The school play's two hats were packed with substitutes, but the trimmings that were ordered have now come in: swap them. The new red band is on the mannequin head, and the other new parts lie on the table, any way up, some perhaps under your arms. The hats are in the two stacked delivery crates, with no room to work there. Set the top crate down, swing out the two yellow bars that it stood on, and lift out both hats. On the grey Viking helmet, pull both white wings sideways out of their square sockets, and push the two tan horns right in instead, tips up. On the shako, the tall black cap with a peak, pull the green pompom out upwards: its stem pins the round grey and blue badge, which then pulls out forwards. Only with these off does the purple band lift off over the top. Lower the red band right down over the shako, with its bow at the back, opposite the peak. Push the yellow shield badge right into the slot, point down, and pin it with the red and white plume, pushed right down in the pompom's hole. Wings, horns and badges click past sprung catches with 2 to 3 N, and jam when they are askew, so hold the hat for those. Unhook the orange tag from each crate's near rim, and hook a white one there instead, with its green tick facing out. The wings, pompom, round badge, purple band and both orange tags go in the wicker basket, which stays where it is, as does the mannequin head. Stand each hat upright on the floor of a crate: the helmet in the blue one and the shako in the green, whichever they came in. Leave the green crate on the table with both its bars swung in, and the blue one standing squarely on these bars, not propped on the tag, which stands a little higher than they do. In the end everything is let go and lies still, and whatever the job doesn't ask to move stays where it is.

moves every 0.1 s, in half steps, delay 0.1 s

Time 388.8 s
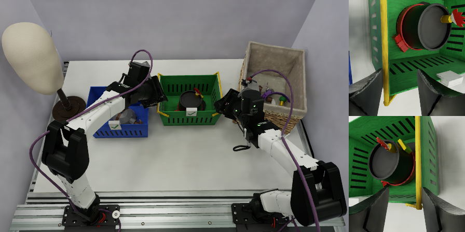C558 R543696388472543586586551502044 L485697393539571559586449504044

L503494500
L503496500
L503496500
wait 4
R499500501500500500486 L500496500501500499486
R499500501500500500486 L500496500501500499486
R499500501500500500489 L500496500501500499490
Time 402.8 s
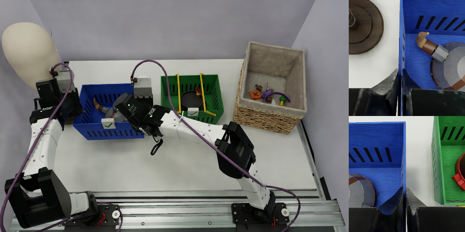C558 R469688385496543590600502504003 L406690382499563578600494507004

R515346463511506512497 L518350478520508495497
R515354457509506513497 L521358470516508494497
R530356476508504512497 L536360489515508492497
R540362499511506515497 L546362510517508495497
R546402518508504515497 L552402526514506495497
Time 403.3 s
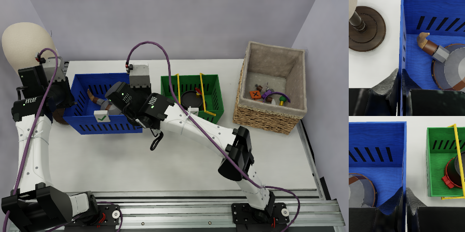C558 R470667380496541591600502504003 L408669377499560580600494506004

R555432529507504510497 L556436536512504495497
R566432538507502510497 L570442545512502492497
R574420541508500512497 L580428547513502491497
R563408537512500513498 L568414543517500492497
R560402537513498515498 L567404545520500493497
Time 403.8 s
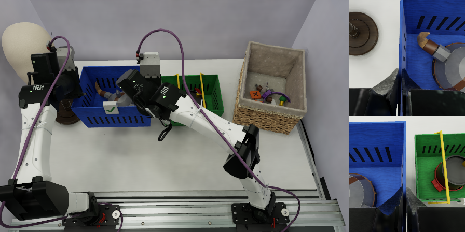C558 R479663385498544590600501501003 L417665383500563578600495504004

R562402539513498515498 L567406542520498493497
R562408539512498516497 L564410542519498494497
R559408533513498515498 L566412540520498493497
R551414527513498515497 L559418536520500493497
R547416525513498515497 L551420530520500493497
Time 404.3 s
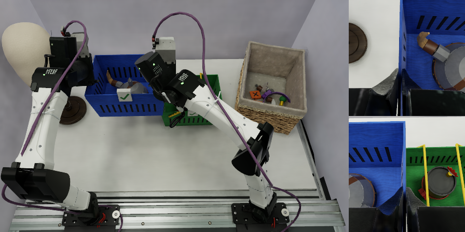C558 R490656392498544590600501501003 L427659390499563578600495505004

R552418526515498516497 L556422530520500493497
R562420530515498516497 L566424535522500494497
R576422534516498515497 L581428540523500493497
R582426534516498515497 L591432545523500493497
R586428536518496514497 L594436545523500493497
